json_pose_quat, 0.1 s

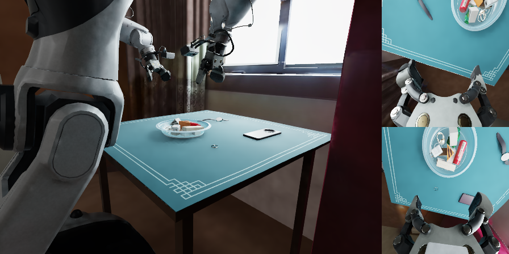R 364 -63 210, -8 28 -96, 96 27 0, 120. L 399 325 202, 15 -45 -88, -95 -32 0, 120. Camera -192 -656 259, 61 75 -25, 78 -63 0
{"right": {"position": [0.364, -0.063, 0.210], "rotation": [0.117, -0.599, -0.788, -0.087], "gripper": 0.120}, "left": {"position": [0.399, 0.325, 0.202], "rotation": [0.145, 0.788, -0.564, 0.200], "gripper": 0.120}}

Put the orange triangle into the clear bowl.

{"right": {"position": [0.371, -0.090, 0.232], "rotation": [0.138, -0.599, -0.781, -0.106], "gripper": 0.121}, "left": {"gripper": 0.121}}
